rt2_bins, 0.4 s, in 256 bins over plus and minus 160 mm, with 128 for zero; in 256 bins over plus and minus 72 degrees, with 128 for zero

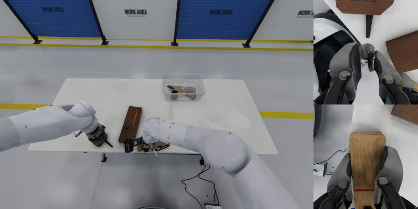R 406 108 17, -7 30 -95, 97 24 0, 39. L 423 326 107, 0 1 -100, 86 -51 0, 17. Camera 174 14 808, 56 2 -83, 3 -100 -1

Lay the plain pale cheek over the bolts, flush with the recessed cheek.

0 128 128 128 128 128 128 255 128 128 128 128 128 128 255
